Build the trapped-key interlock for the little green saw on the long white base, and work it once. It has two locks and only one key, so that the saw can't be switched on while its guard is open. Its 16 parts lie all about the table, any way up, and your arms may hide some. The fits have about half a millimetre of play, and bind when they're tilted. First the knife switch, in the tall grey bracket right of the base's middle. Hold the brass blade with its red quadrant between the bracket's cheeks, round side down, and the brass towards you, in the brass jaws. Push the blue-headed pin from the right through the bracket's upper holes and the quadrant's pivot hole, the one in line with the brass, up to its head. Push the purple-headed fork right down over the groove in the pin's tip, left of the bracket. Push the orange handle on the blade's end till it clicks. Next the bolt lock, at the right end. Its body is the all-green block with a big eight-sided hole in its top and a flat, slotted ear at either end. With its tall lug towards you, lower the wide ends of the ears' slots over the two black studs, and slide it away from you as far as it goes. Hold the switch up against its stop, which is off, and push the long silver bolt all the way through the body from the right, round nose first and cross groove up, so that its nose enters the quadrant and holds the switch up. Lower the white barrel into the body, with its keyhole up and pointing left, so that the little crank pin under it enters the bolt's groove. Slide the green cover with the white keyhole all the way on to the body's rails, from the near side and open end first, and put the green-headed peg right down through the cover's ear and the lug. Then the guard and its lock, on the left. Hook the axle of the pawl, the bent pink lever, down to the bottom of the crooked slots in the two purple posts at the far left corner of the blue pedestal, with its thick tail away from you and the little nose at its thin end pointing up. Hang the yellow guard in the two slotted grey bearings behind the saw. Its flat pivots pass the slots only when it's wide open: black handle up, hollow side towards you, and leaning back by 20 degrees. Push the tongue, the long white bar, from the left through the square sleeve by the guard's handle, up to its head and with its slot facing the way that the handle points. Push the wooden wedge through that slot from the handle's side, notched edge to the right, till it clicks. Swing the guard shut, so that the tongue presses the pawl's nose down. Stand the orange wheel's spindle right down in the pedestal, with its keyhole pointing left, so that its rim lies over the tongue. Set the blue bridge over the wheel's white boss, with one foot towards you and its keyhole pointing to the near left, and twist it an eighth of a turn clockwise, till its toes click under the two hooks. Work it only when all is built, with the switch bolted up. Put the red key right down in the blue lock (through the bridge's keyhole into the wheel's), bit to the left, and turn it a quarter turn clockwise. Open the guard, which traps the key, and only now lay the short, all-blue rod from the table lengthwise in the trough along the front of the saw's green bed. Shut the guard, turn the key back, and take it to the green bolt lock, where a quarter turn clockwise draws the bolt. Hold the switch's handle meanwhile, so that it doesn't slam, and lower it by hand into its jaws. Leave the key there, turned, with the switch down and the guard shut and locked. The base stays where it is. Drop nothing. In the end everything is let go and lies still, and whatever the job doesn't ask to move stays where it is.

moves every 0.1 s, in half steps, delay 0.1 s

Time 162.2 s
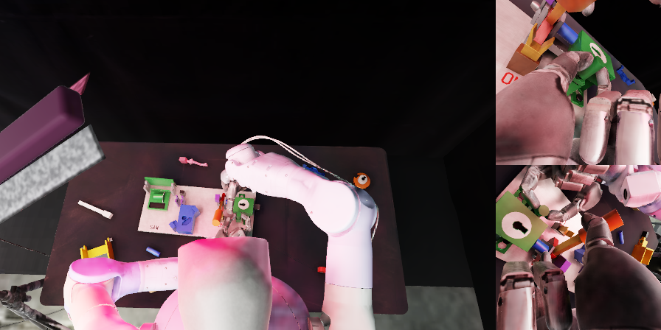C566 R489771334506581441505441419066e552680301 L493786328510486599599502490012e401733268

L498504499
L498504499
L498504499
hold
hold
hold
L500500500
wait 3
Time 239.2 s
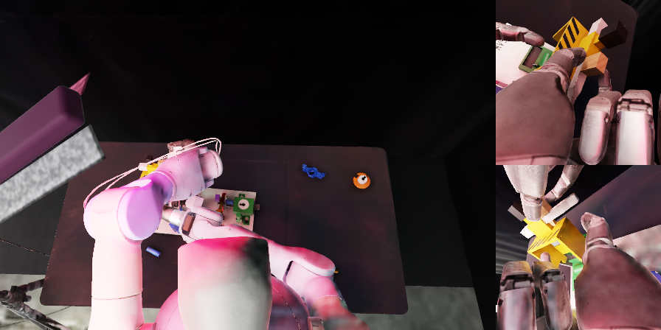C566 R439766348477509597597501523068e543748275 L431762365406533498510534593027e439673296

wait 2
L502484505
L503472511
R480462499526486489500 L509458514500498491500
R461424497551470477500 L513450514496494482500
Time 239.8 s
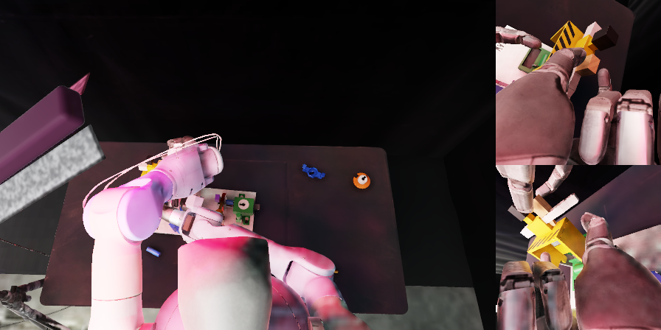C566 R438764348475506597597498525068e544747276 L432758366406534498510535593027e438671296

R468424497558466472500 L514440507493486458500
R481436497559468470500 L516434499491480436500
R496454498556470466495e533444549 L503426499492478430500
R507464499554472465495 L494424499496478430500
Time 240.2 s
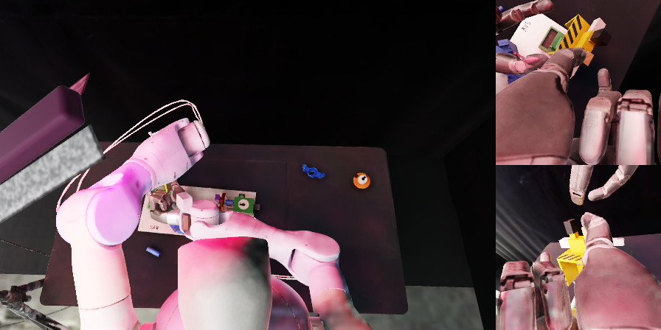C566 R432749347450475583584464540067e547737285 L435745367425564485513536592027e429662291

R523478503555472461500 L477436501499476429500
R534490504554472458500 L462452503497474428500
R554504513550474456500 L444492504495472432500
R568512518549476454500 L433528507496470435500
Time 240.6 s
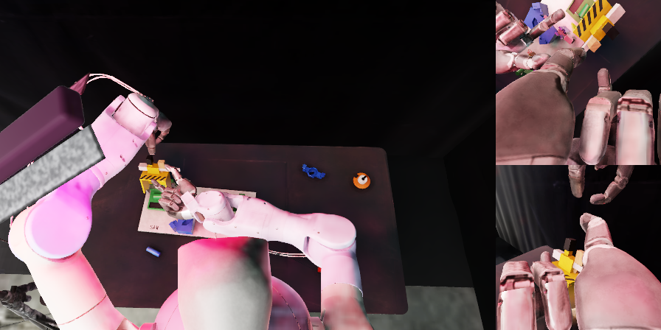C566 R437745348425465556560427533065e557724293 L429734367472592473514532594027e411660285

R584522524545478449494 L432568505496472444505
R596528528540482449494 L438592501495474454505
R606530531534486452500 L448606495494478465500
R606530531526490455500 L457608491494480472500
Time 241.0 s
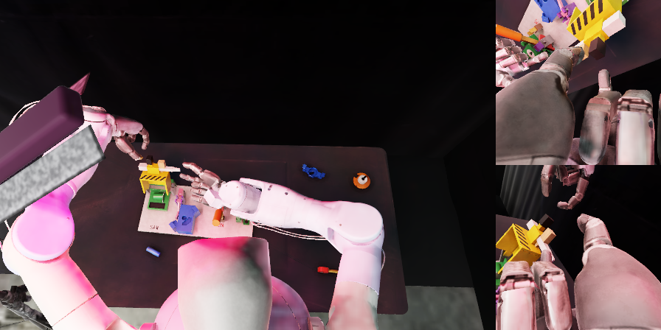C566 R455750353408481534524404512059e569710296 L416749368515594468507531595031e399674283

R608528532522494458500 L477562492497490485500
R607526529519494460500 L493518496
R609524526515496463500
R609522526514498465500e545470479
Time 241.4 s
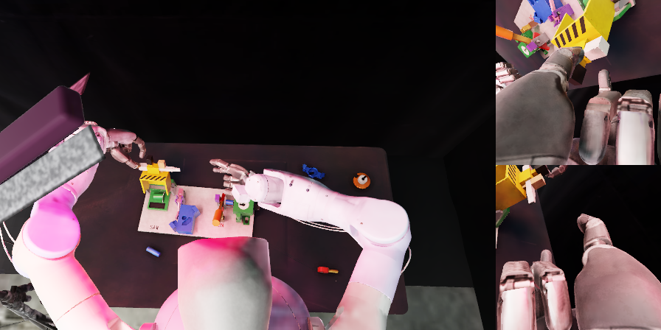C566 R478756359404507527492400496059e580699294 L412759367526591468504532595031e398683284

R608522523512500465495e544474476
R610522519511502467495 Le493510496
R611520516511502467500 Le491512495
R611518516508504468500
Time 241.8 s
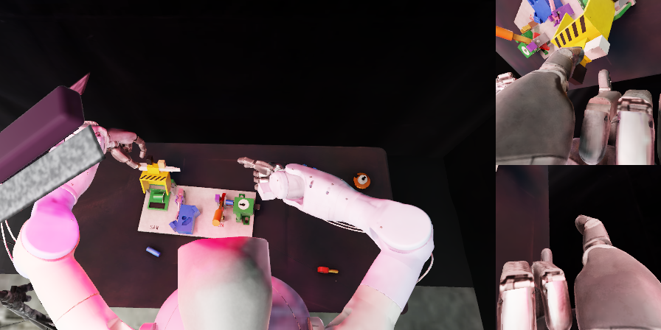C566 R501760363409529528467407487054e589692289 L413759367526591468504532595031e397684284

R612518511505504469500
R611518509505504469500
R611518504505506469500
R610518502504506471500
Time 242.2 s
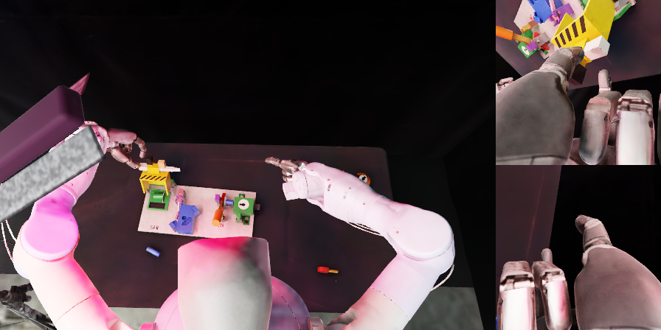C566 R525764366419548533445418484054e595686284 L412759367526591468504532595031e397684284

R611518500504506471495
R610520497504506471495
R610520493502506471500
R611520491502506470500
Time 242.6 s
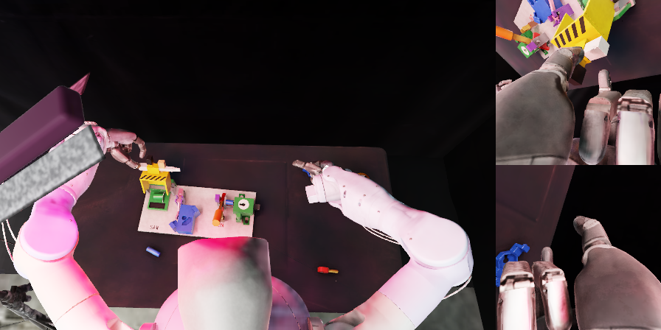C566 R549769365433564537427433485049e600682279 L412760367526591468504532595031e397684283

R610522488502504470500e507476486
R609522485501504469500e502474492 Le493510496
R607520486502502467500 Le493510496
R606524484503502465500
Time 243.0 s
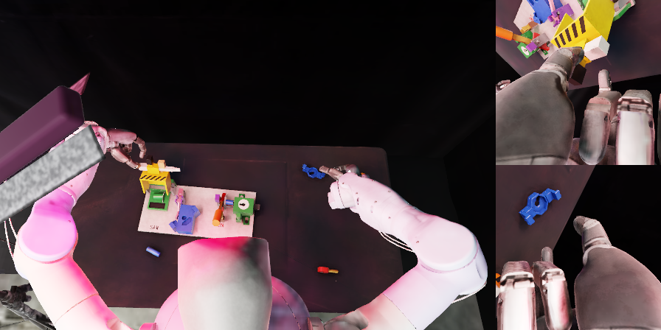C566 R572774363451577540413452486049e602678276 L412760367525591468504532595031e396685283

R609526483503500461500
R608526484502496458500
R603528493504486450500e477496526
R602530500505478444500e467506537
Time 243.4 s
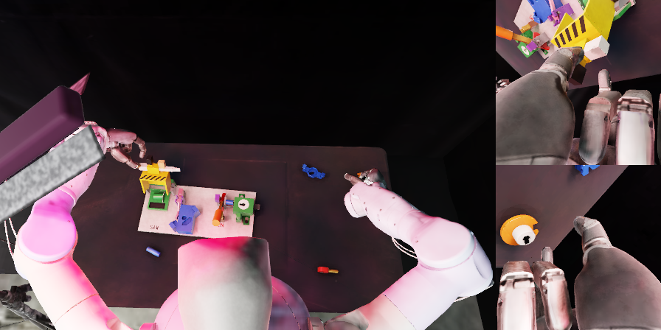C566 R596779359476588541403482483049e601677276 L412759367526591468504532595031e396685283

R555516502503486468500
R512506499501498494500
hold
hold
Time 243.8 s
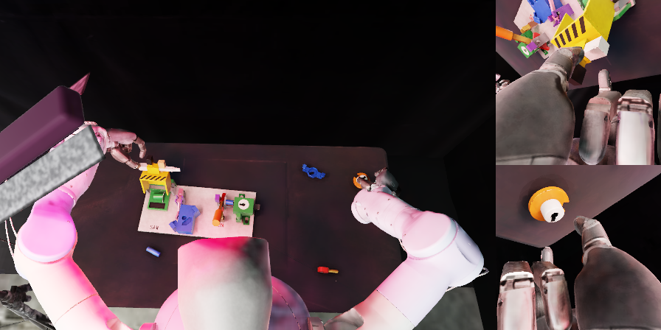C566 R606782359490590542403501476049e598678280 L412760367526591468504532595031e396686283

hold
L502512496
L506526494
L506528494
L503524495
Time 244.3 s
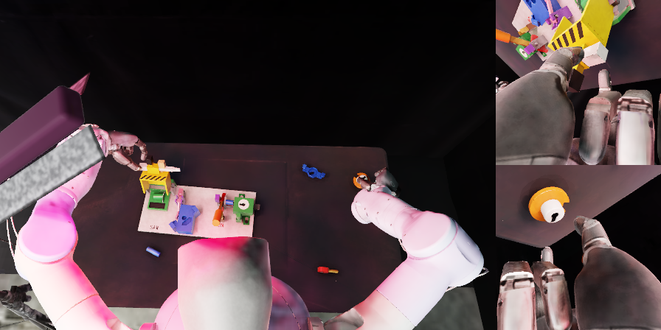C566 R606782359490590542403501476049e598678280 L413763366525591468504532595031e396687283

L502514496
L503504499
L500498496505498496500
L500496491510498494500
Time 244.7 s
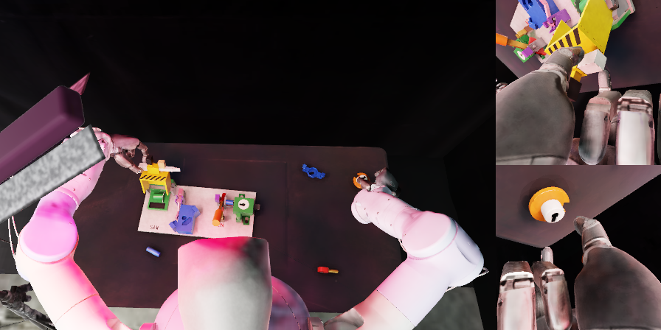C566 R606783359490590542403501476049e598678280 L413766365526591468504532595031e395688282

L496494486514496491500
L496494482515496490500
L494494477518494487500
L495494475522494484500
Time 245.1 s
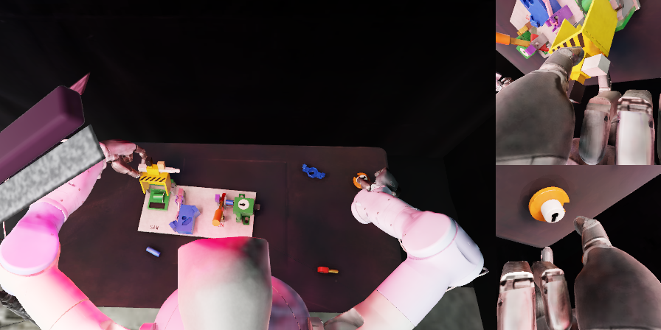C566 R606783359490590542403501476049e598678280 L413765362533592478503522598031e387687275

L493498471524490485500
L491500470524486485500e454516433
L486502470521480486509e459518428
L483506468520472488509
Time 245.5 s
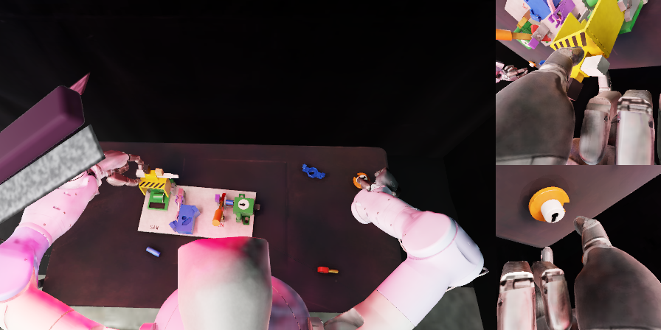C566 R606783359490590542403501476049e598678280 L412765356544590497496505600033e378688262

L483510468522468489512
L481514467523468487508
L483520464519472485506
L486522463516474486500
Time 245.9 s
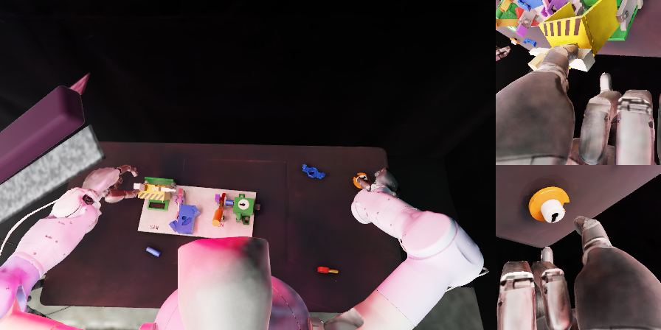C566 R606783359490590542403501476049e598678280 L408767349550584522474490596046e372691248

L489526465516476486500
L489528465516478483500
L492530469514480487500
L493532471513480493500
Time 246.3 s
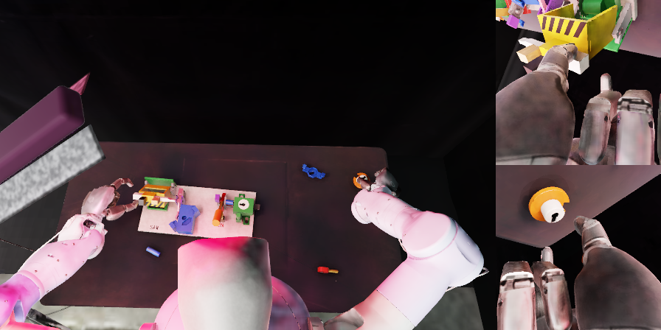C566 R606783359490590542403501476049e598678280 L406772342553574541456483588048e371694243

L495534475510484498500
L495532479507486504500
L497530485506486506500
L499530486505488503500
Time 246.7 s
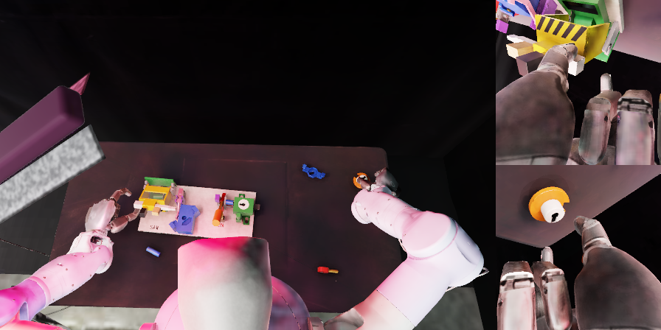C566 R606783359490590542403501476049e598678280 L404779337547571552446477581048e371696243

L499528488505488498500
L497528492505486496500
L499526493504486493500
L496526491502486492500
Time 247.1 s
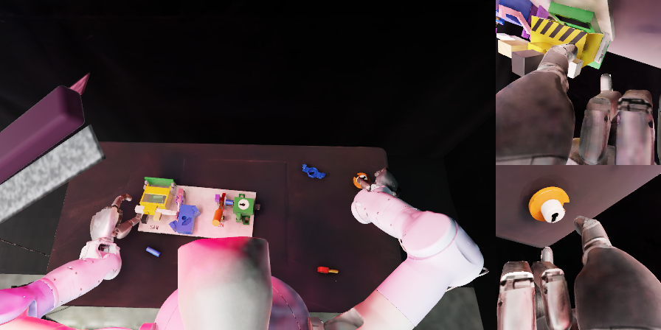C566 R606783359490590542403501476049e598678280 L404785335543568559438475574048e372701244

L495524493502488492500
L498522495504490493500
L500518496503492495500
L500516496500492496500
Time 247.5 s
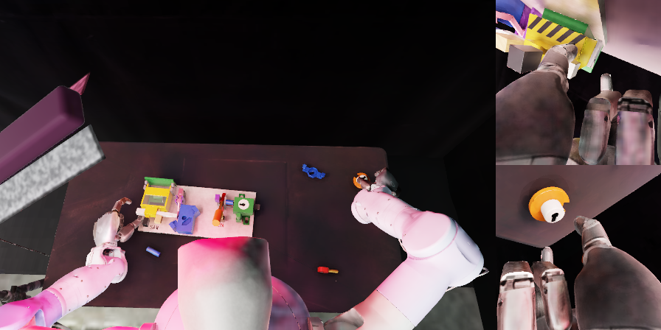C566 R606783359490590542403501476049e598678280 L404789334542565564431477568048e373710239

L498512499502494496500
L499510497502496496500
L501506494
L501500489
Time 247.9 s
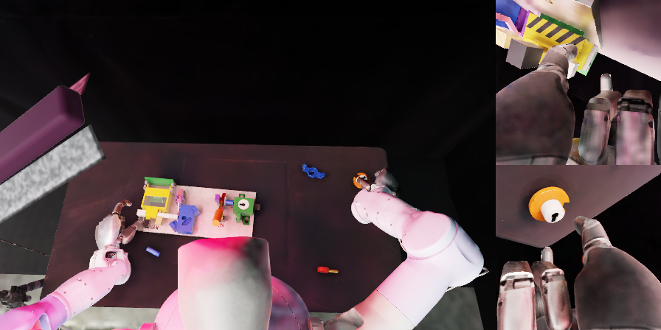C566 R606783359490590542403501476049e598678280 L403792333541563566427478565048e374714236

L499498484
L497500480
L498500490
L499500497
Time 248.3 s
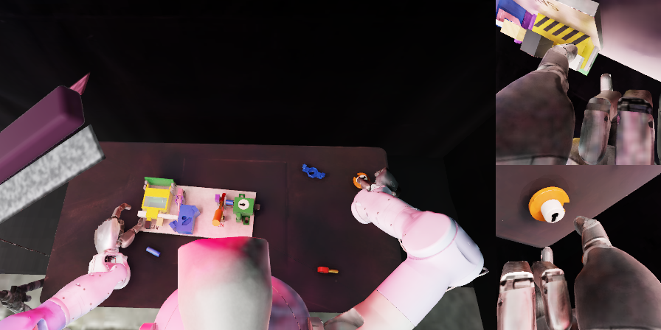C566 R606783359490590542403501476049e598678280 L403792330541563566427478565048e374714234

hold
hold
R497526505
R496552512498502499500
R493558512
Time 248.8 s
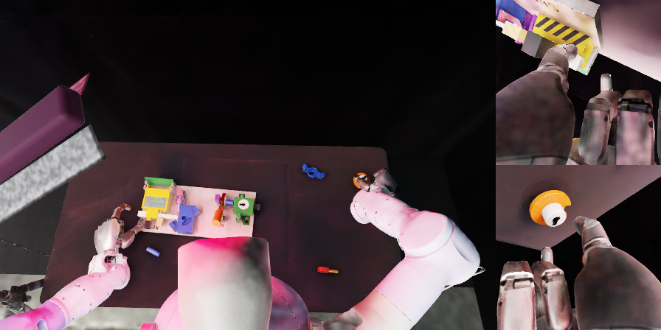C566 R606786360491590542403501476049e597681281 L403792330541563566427478565048e374714233

R493554512
R498530508500500500490
R498506504500500500490
R498498504500500500490
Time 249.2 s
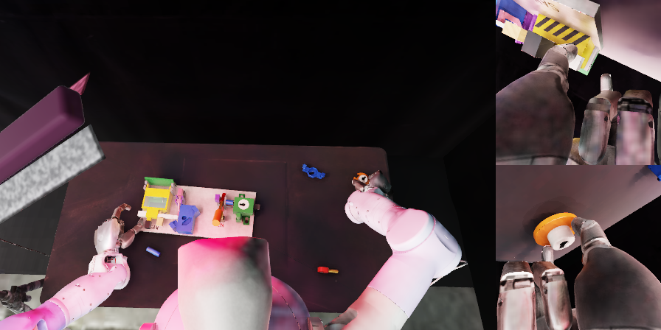C566 R605795362491591541403501477041e594689285 L403792330541563566427478565048e374714233

R498500504499500502495
R499500502499500502465
R500500500498500499468
R500500500498500499472
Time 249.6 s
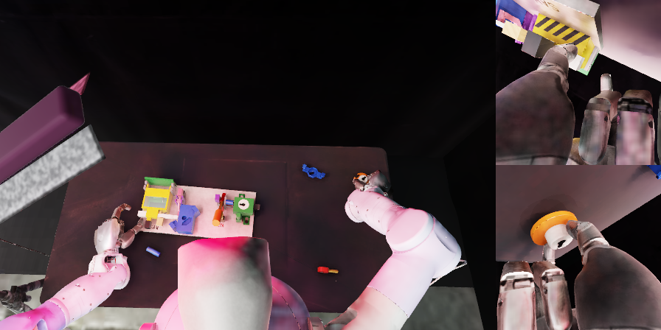C566 R605794363491591541403501477030e594688285 L403792330541563566427478565048e374714233

R497500501500500500472
R500500500500500500472
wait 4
R488476501500496500490 L499490493
R478452502497492501490 L499480486
R443458510495476502490 L496472482498502504500
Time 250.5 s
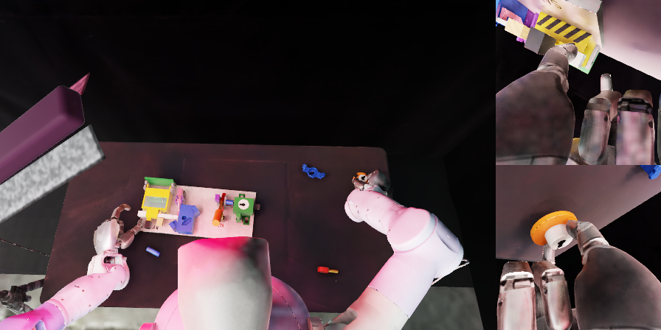C566 R603791363490591540403500475030e594686285 L403790329541563566427478565048e373712232

R408472512494464503490 L496466482494506508500
R395474510494460503490 L495454484488514514500
R397474507493458501490 L495444484483520518500
R396472504494456499490 L505438482482522522505
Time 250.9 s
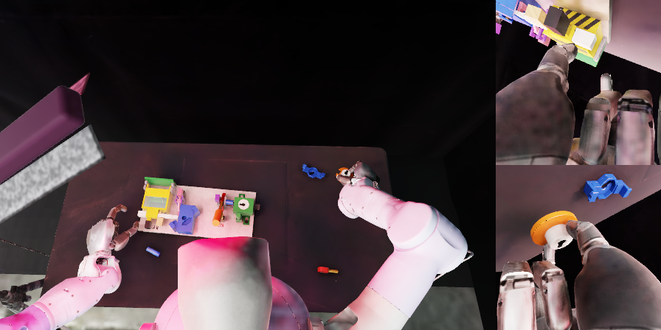C566 R585784365479593531413497451030e591678286 L402782325541570559434478572048e370701230

R395472501494456499490 L512436481480526521505
R397470498495454497490 L518438483481526519505
R396470495496452495490 L523440483482526517500
R395470492496452495490 L537450481483528511500
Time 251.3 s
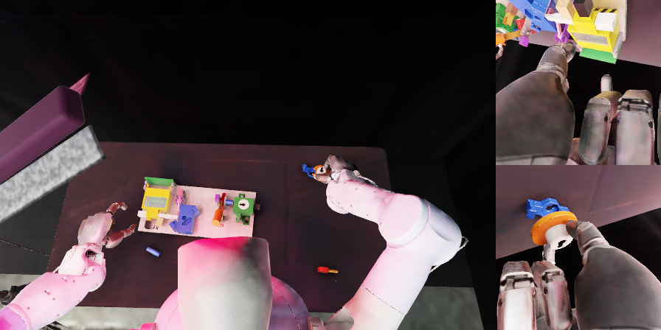C566 R562778364472594519434495425030e584671288 L406769321539583540453481586053e369684226

R396472491498452495490 L548456482486528506500
R397472489501452494490 L554462483489528503505e504468500
R397472486499452493490 L557468482490528502505e503478504
R396474483499450493490 L561478483490530502505
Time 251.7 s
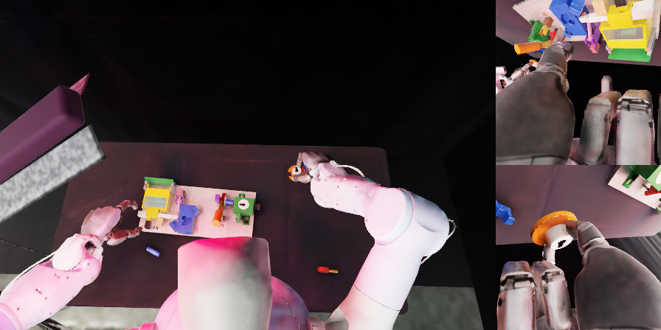C566 R540772362472596507465497406030e576665291 L417760318542588523473488595057e370676224

R396476483501450494490 L563476488493530501500
R396478483503452495490 L566482487494532503500
R395480481503452495490 L567488488494534506500
R396482479503452495490 L565494489497534510500
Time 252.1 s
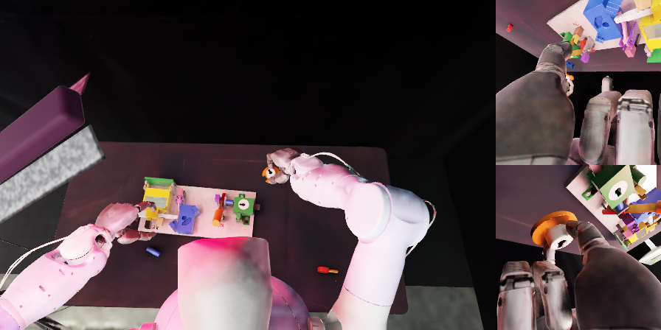C566 R518768358476597498501498400030e565662293 L430756314543590507496494600060e369679226

R397484477505452496490 L562500490498536512500
R396486474503456499490 L557510491500536518506
R395488472502458501490e465514511 L551516493501536523506
R396490470502458501490e471522512 L537526499507534526500
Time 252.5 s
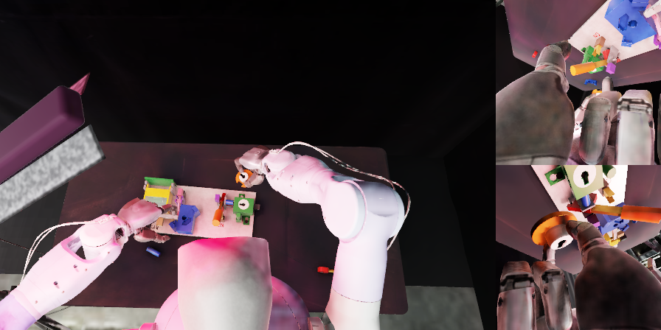C566 R496764353479598493535501406030e554662295 L443757312532595496523496597063e369692230

R398492471501462503490 L522534505512530529500
R398494466499464506490 L513540505513528532500
R398496462498464508490 L510544507513528532500
R400504458494468511490e474550516 L503548508516530529500
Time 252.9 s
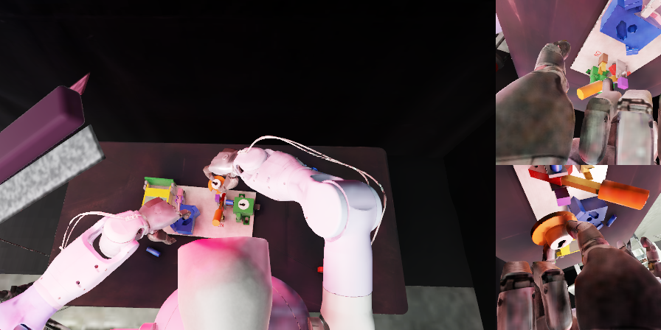C566 R474762346479597487560502420030e546667298 L447765313509600499546497589065e371705236

R402510455491470513490e479564518 L499552506520530526500
R413526450486474513490 L503554499521532520500
R422542443485478512490 L508554493521534516500
R445564437485482508490e480582508 L510556485521536511500e494440546
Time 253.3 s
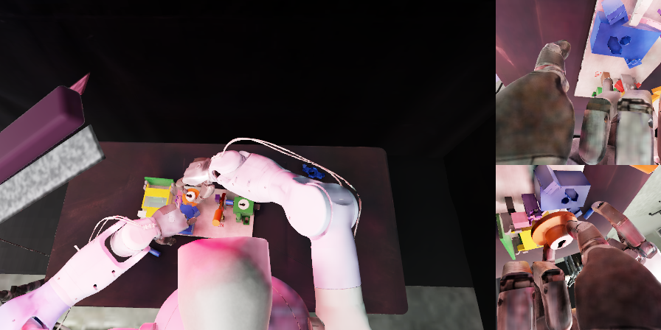C566 R455766336474593475575503434030e540679300 L447776313493599514566494575065e373709240

R464578436486486501490e491586504 L511552483520538509500
R485546465491496500490 L501536489515526506500e503418567
R494510490 L489524494511516506500e503438545
L485512499506508506500e501460523
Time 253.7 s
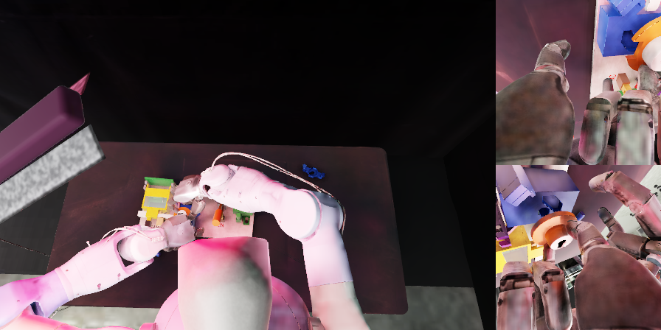C566 R449778327475591466580499439030e537692301 L450784311493597524578491561065e373701248

L494500503
hold
hold
hold
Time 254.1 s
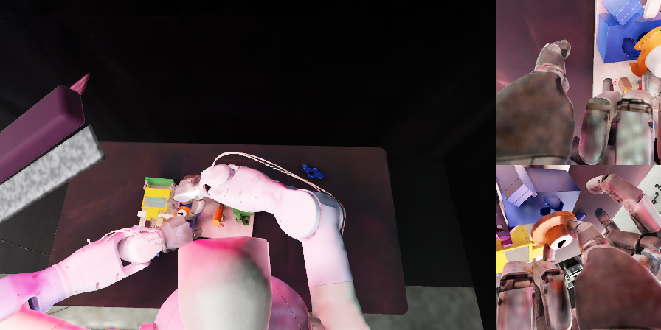C566 R449777327475591466579499439030e537692301 L449784311491596526580491559065e373697250

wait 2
R500506500
R502512501503504499490
R501516503
R501516503501504498490e517528502
R500510500e520524501
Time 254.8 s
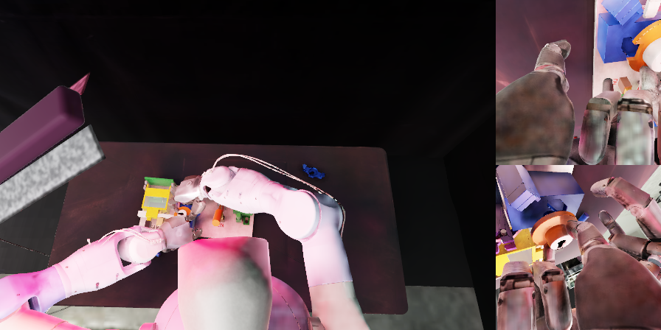C566 R448780327474591468578500438030e537693301 L449784311491596526580491559065e373697250

R504502502
hold
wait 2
R501504503
R501506503
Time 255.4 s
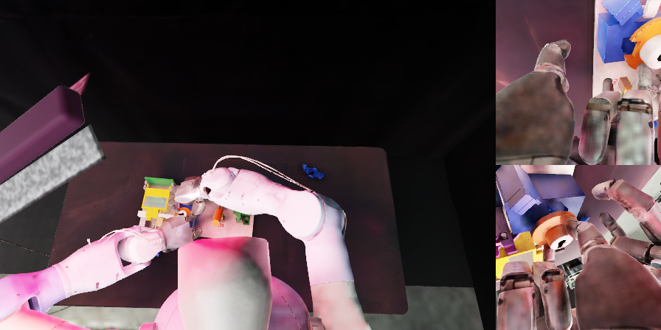C566 R448781327474591468578500437030e539697301 L449784311491596526580491559065e373697251

R500508500
R501508498e512522499
R501504498e516522499
R502504501
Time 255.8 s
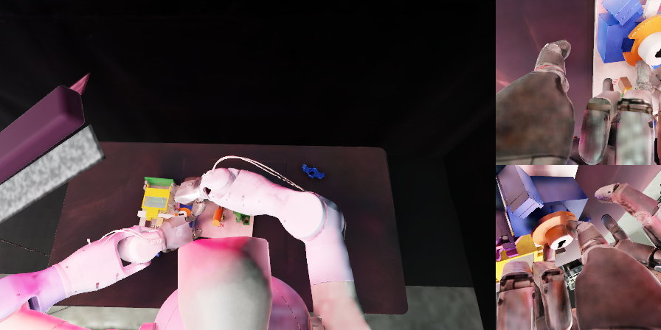C566 R448782327474591468578500437030e539699301 L449784311491596526580491559065e373697251

R500506500
R500508500
R500508500
R500508500e510522498
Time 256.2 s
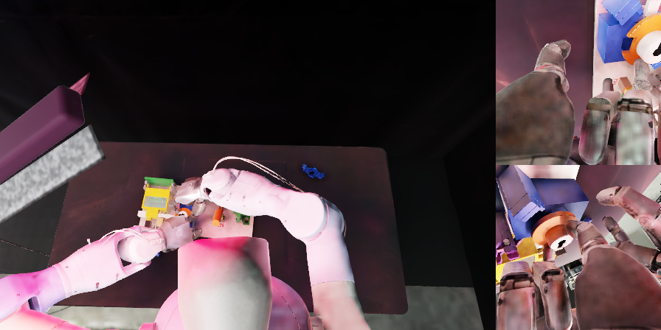C566 R448783327474591468578499437030e540701301 L449784311491596526580491559065e373697251

R502508501e513524498
R502506501
R500506500
R502508501
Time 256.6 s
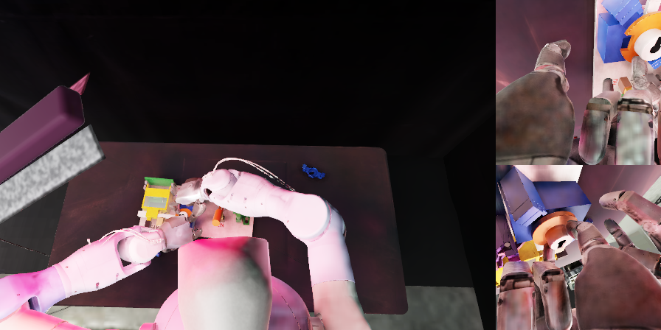C566 R448784327474591468578500437030e541704301 L449784311491596526580491559065e373697251

R502508501
R500506500e506514497
Re508514497
R500500500
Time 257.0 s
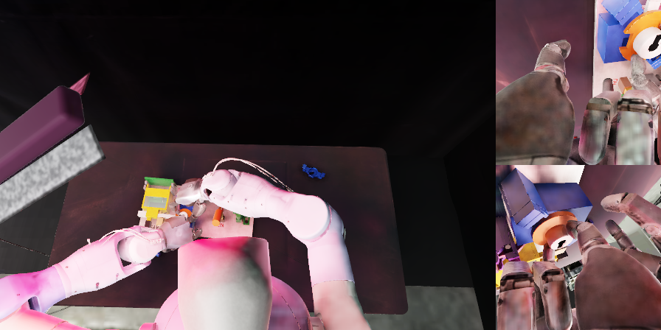C566 R448785327474591468578500437030e542706300 L449784311491596526580491559065e373697251

hold
hold
hold
R500500500500496500490
R500500500500494500490
